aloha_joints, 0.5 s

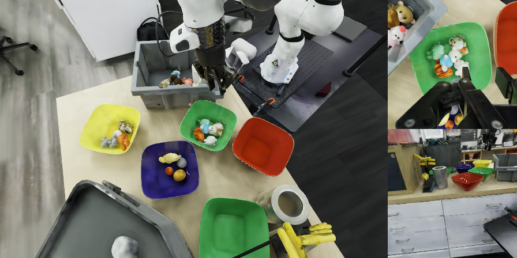R joints 3 -2 -8 -114 14 105 -17, 517 10 253, -9 24 -97, -10 96 25, 38. Camera 818 226 703, -30 -32 -90, -73 69 0
[0.047, -0.041, -0.132, -1.993, 0.240, 1.839, -0.296, 0.43]

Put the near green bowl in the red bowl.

[-0.001, 0.308, -0.152, -1.640, 0.262, 1.642, -0.511, 0.43]
